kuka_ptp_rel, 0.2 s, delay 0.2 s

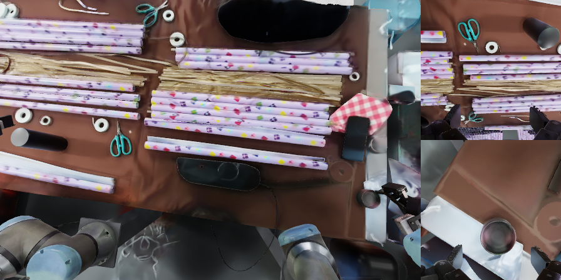R joints 29 -103 139 -127 -90 -3, 276 -601 97, 1 0 -100, 83 55 1, 88. L joints 72 -127 113 -104 -81 -14, 375 448 424, 48 2 -88, 1 100 3, 88. Camera 317 -54 838, 14 7 -99, 11 -99 -5

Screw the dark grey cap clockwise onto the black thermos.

R: PTP_REL {A1 -0.12, A2 -0.03, A3 -0.05, A4 0.10, A5 0.09, A6 -0.14}
